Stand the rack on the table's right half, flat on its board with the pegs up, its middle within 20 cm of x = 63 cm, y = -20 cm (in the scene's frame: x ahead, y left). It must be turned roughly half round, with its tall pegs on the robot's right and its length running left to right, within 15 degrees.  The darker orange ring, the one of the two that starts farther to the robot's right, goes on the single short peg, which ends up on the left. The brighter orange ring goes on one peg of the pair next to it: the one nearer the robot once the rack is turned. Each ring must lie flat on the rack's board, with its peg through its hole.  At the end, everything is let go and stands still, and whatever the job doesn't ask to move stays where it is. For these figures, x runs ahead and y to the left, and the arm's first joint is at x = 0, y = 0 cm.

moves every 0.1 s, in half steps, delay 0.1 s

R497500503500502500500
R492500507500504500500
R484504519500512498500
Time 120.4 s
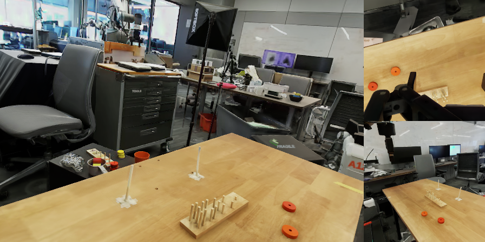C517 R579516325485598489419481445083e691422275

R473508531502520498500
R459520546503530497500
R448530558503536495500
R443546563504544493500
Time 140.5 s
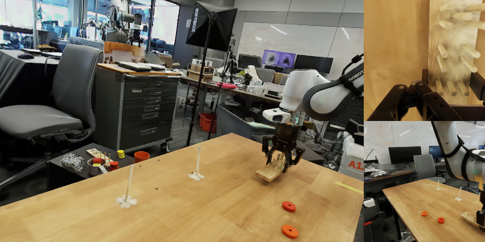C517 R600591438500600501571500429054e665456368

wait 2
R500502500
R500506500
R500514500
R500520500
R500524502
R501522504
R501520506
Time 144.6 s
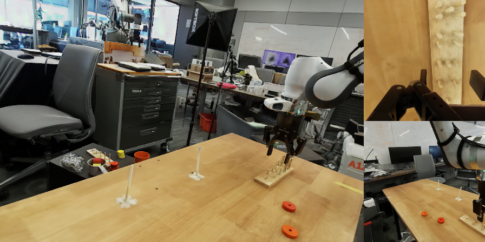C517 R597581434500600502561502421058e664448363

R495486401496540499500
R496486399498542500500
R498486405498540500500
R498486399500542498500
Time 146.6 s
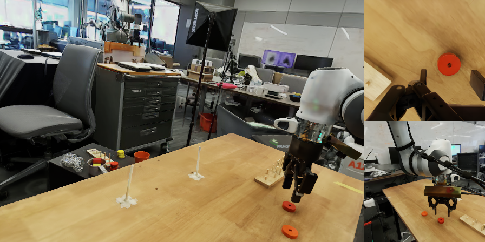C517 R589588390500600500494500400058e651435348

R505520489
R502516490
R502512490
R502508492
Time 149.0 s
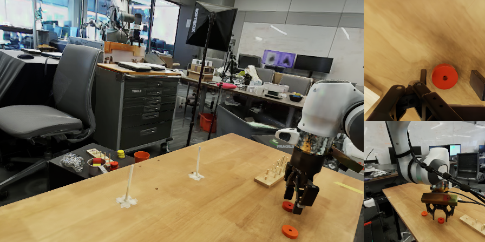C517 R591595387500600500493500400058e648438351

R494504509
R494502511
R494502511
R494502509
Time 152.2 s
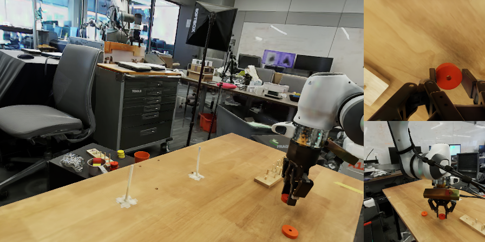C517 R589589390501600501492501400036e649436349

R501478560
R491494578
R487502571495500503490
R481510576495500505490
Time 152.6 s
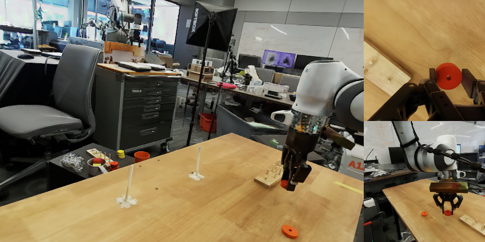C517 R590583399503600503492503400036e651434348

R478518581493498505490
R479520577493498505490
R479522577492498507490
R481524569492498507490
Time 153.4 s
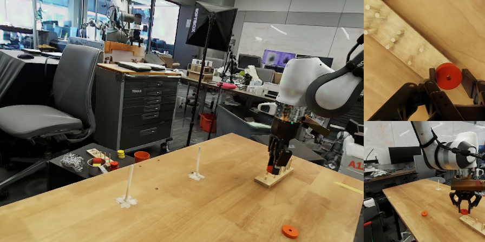C517 R586583418502600503491503400036e650441355

R490522526493498505490
R491528521493498505490
R493532513493498505490
R494536509493498505490
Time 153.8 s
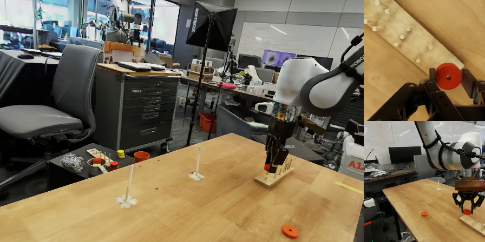C517 R585583421502600503492503400036e650443357

R495534505493500505490
R494530507495498505490
R494530507495498505490
R494524507497498505490
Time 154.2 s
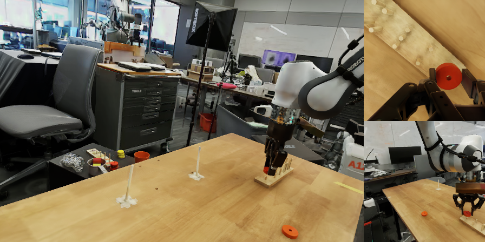C517 R586586421502600502491502400036e650445359

R494522507
R492520507
R492518507
R492518507
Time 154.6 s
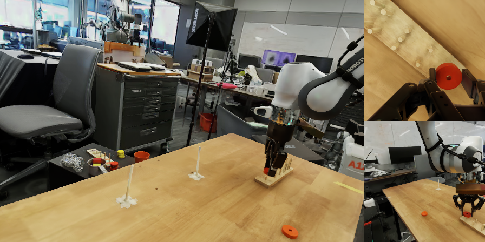C517 R586587421502600501491501400036e650446359

R492516507
R493512505
R495506503
R496502501
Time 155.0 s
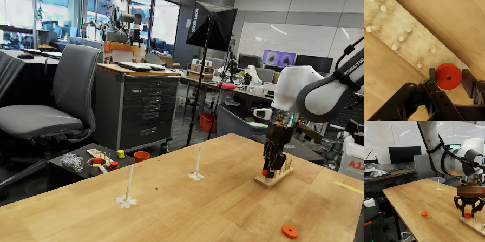C517 R585589421500600500492500400036e650447360

hold
hold
hold
R502498498
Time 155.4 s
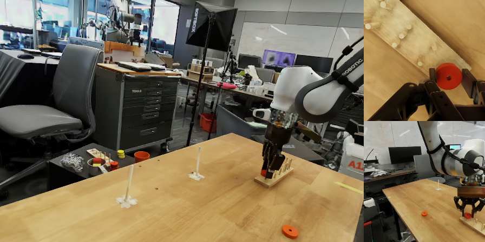C517 R584589422500600500492500400036e650448361

R504498499
R504498499
R502498498
R502496498
R502496498
R502496498
R502496498
R502496498
R502496498
R502496498
R502498498
R503498497
R503500497
R503500497
R503502497
R503502497
R503504497
R501504496498500498490
R500504498
R500504500
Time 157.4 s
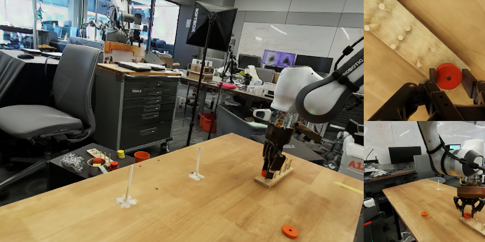C517 R585590421500600500492500400036e650448361

R500506498
R500506498
R500506498
R500506500
R498506500
R498504502
R498504502
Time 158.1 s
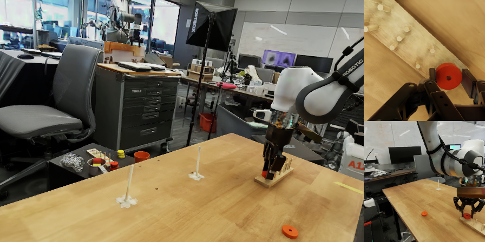C517 R585590421500600500492500400036e649448361

R498504502
R497502503
R497502503
R497502505
R497502505
R497502503
R498504502
R498504502
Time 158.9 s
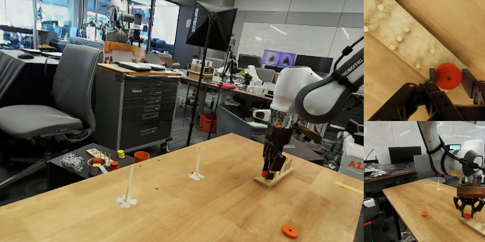C517 R585590421501600500492500400036e649448361

R498504502
hold
hold
hold
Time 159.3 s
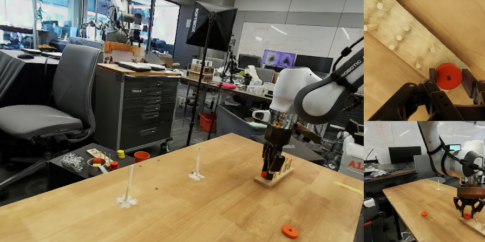C517 R585590421501600499492500400036e649448361

hold
hold
R500500498
R500502498
hold
R502504498
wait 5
R500500500498500500490
R500502500
hold
R500502502
hold
hold
hold
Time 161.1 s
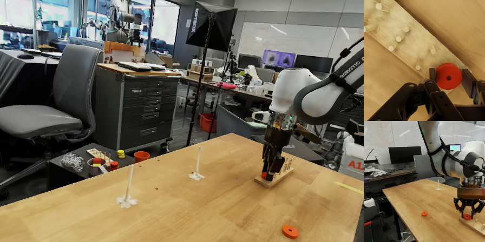C517 R585591421501600499492499400036e649449361

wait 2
R498502498
R498506498
R498508498
R498510500
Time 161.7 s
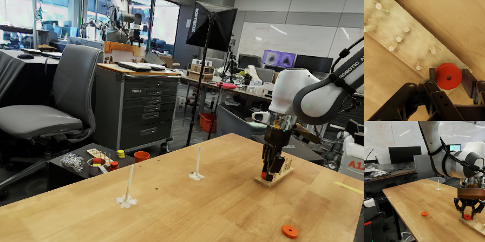C517 R585592421501600498492499400036e649449362

R498508500
R498508502500500500490
R500506502500500500514
R500504502500500500510
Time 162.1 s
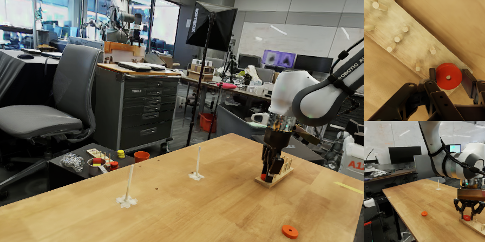C517 R585593421501600498492498400036e649450362

R500502502500500498510
R500502500500498498505
hold
hold
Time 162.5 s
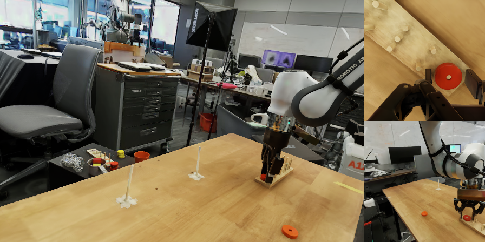C517 R585593421502600498492498400046e648450362

hold
hold
hold
hold
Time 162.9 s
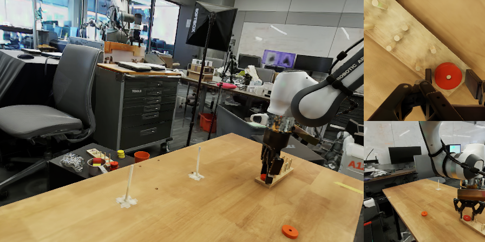C517 R585593421502600498492498400046e648450362

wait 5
R502482500
R502468500
R502440500
R501416496
R500416480
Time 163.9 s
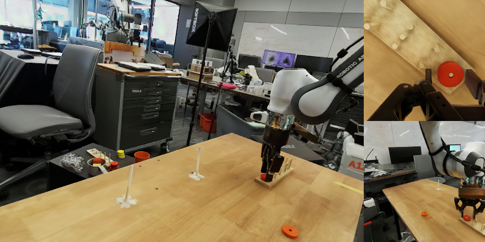C517 R585590422503600499493499400046e648449361

R501424466
R504452433497502503512
R506474409497502503512
R506486391497502503510
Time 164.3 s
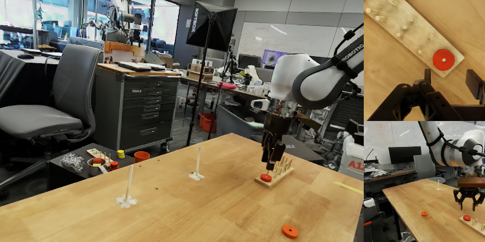C517 R583581421503600500493500400048e649444357

R503490384499504504500
R503488392499506504500
R503486392501508504500
R501484392503508505500
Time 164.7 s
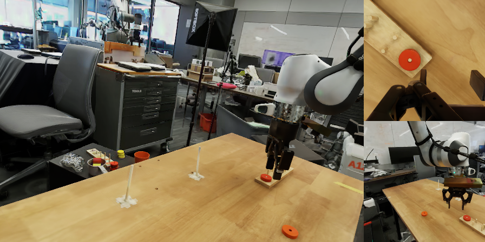C517 R582582406503600498495498400058e648439352

R502484398503506505500
R501482394503506503500
R501482392503506503500
R502484398503506503500
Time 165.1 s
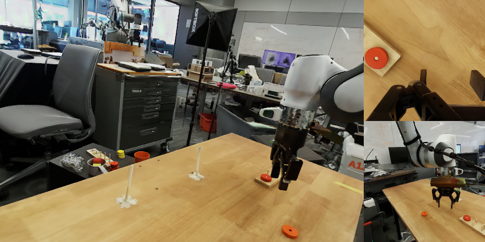C517 R581582392502600498496498400058e647434346

R502486396503506503500
R502490396503508503500
R503492404503508503500
R504504415503506503500
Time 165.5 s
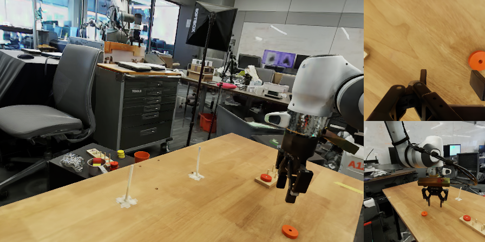C517 R579582378502600498496499400058e646431341

R505512429503506503500
R506516444503506503500
R507516459503506503500
R506518471503504503500
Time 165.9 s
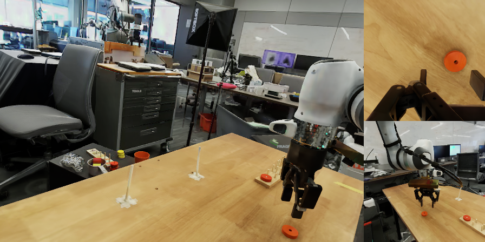C517 R579584368502600498495498400058e643430338

R505518479503504505500
R504520482503504505500
R502522482501504504500
R500522482
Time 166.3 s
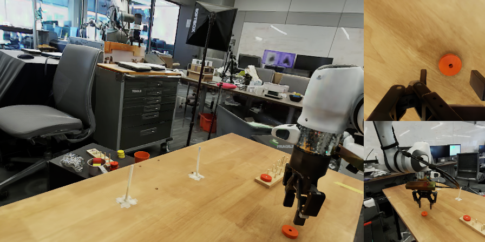C517 R579586366502600500495500400058e642430338

R498518483
R499518485
R498518489
R498514491
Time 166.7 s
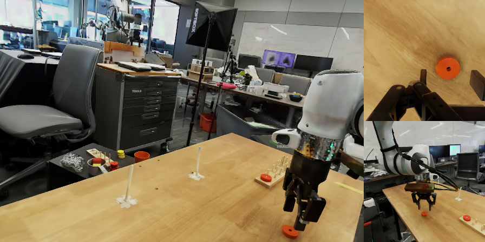C517 R580589365502600500495500400058e641431339

R498510491
R495506493
R495504495
R495504495
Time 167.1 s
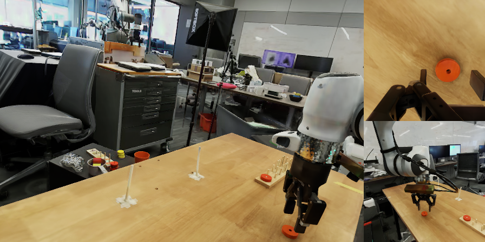C517 R580590364502600499495499400058e640432340

R495504495
R497504493
R499504494
R501502494
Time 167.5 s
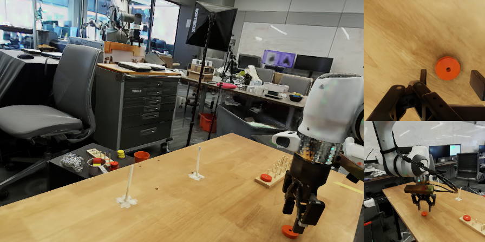C517 R579590364500600500493500400058e640432340

R503500497
hold
hold
hold
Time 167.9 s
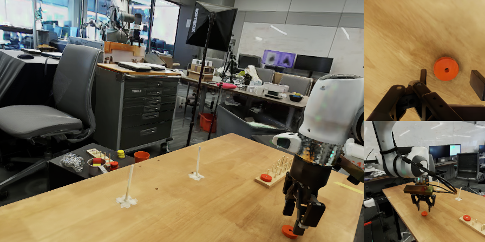C517 R579591364500600500493500400058e640432340

hold
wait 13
R500506500
R500512498
R500514498
